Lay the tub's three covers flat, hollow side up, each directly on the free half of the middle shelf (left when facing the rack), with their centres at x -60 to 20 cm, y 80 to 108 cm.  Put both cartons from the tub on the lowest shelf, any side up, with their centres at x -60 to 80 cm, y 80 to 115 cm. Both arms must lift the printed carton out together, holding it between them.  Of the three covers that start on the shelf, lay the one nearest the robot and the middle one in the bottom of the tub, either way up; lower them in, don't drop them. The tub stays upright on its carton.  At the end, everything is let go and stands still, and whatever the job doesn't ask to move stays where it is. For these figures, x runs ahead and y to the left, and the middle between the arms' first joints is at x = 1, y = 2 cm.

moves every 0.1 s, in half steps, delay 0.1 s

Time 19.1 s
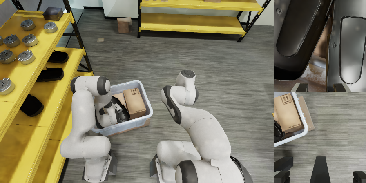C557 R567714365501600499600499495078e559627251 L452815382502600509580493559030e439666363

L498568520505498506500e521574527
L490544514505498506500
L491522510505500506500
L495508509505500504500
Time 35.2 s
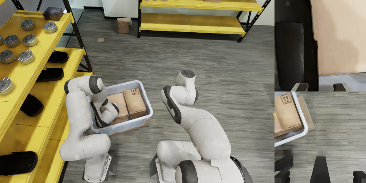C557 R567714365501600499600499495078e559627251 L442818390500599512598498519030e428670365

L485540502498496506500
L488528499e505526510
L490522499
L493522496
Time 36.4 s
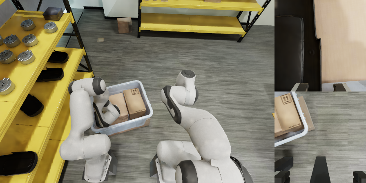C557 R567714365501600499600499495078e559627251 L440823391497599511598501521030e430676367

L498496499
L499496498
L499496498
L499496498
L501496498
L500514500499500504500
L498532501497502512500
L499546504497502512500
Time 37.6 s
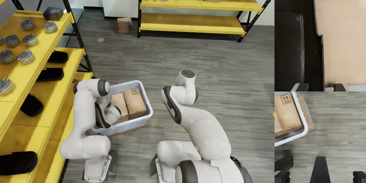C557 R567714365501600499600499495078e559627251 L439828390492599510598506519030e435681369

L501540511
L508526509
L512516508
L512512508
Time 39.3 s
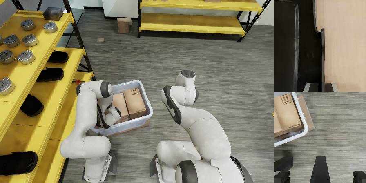C557 R567714365501600499600499495078e559627251 L439835392492599510598506520005e438687370

L500498500500500500495
L502490501
L502482501499500502495
L503464503501500504495
L504446507500500506495
L508414529505500506495
L511388547507502504495
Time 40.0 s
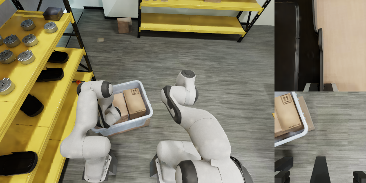C557 R567714365501600499600499495078e559627251 L439833393490599510598507520005e439685370

L508360573509502498495e550366452
L499342589510502493495e530352440
L469326578505496485495
L443318558498488479495
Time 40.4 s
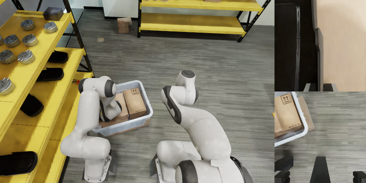C557 R567714365501600499600499495078e559627251 L441819406492598516598505520005e445672365

L409324511487480480495
L388332471478474483495
L380352431471468492495
L385370410467466499495
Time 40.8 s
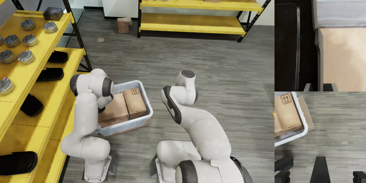C557 R567714365501600499600499495078e559627251 L423793412501600507595497531005e445651353

L391398395463464512495
L397420390462464524495
L406452393461464541495
L415476400461466553495
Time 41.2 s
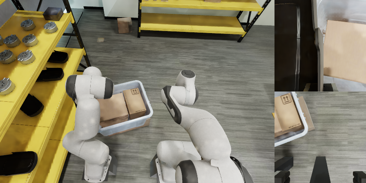C557 R567714365501600499600499495078e559627251 L405781400493599488588512545005e449642344

L428504410464472565495
L429528421464478573495
L427546429464482581495e649638552
L420556433464484585495e650672557
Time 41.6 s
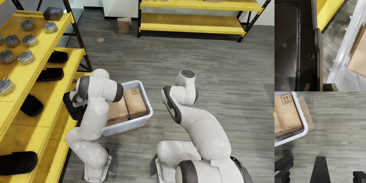C557 R567714365501600499600499495078e559627251 L395779386471590467573543554005e461647344

L405558432466484588495
L393554433468484588495
L368542426476482581495
L348530420485478571495
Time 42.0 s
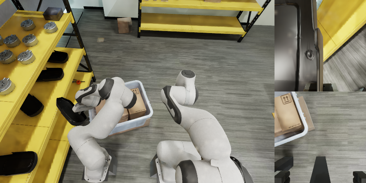C557 R567714365501600499600499495078e559627251 L383787374444566449543575550005e477668351

L336506418502476544495
L333486417517474520495
L333466424536474492495
L337452423548472472495
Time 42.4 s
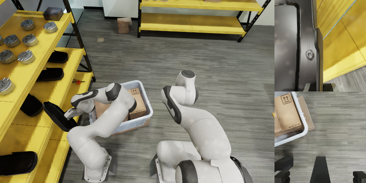C557 R567714365501600499600499495078e559627251 L360789362435549442517584552005e476687359

L351444425554472458495
L371442429561472449495
L396448442564474444495
L412452458566476444495
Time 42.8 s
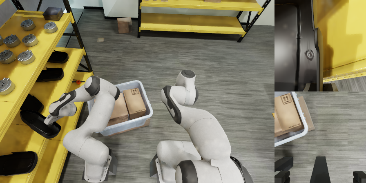C557 R567714365501600499600499495078e559627251 L333782349449567446519570569005e448676365

L426464474565480448495
L430474490562484454495
L438494498555486462495
L446510501548488466495
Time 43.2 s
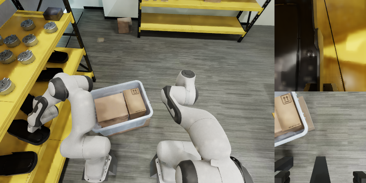C557 R567714365501600499600499495078e559627251 L319777341474589463523543587005e416655353

L465524506534492477495e402478428
L481530513523496484495
L497528518515500492495
L505524520510502495495
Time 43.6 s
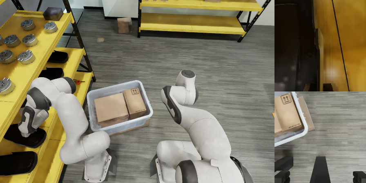C557 R567714365501600499600499495078e559627251 L312781339487596476522526594005e400650342

L505514518507502496495
L500508513507502498495
L496506507
L494504505
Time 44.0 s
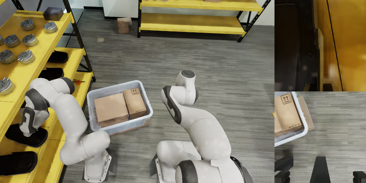C557 R567714365501600499600499495078e559627251 L313782341488597477523525594005e399650342

L494504505
L496504505
L496504505
L497504503
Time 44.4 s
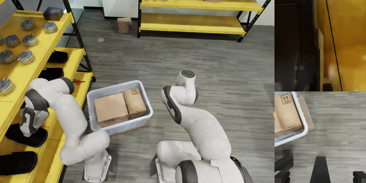C557 R567714365501600499600499495078e559627251 L313782341488597479523523594005e398651341

hold
hold
hold
hold
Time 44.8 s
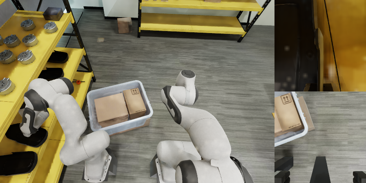C557 R567714365501600499600499495078e559627251 L313782341489597480524522595005e398651341

L498500499499500502525
L498500499499500502525
L500500500499500502522
hold
